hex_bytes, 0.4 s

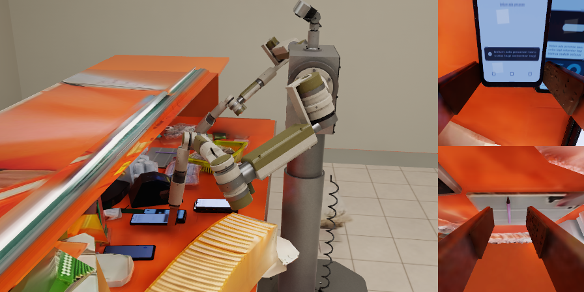R -150 805 2269, -66 75 9, -12 0 -99, 39. L -166 832 1545, -18 98 0, 0 0 100, 76. Camera 884, 0 34 94, 100 0 0

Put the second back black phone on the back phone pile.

800800800800800800886714B197C47DD803874943
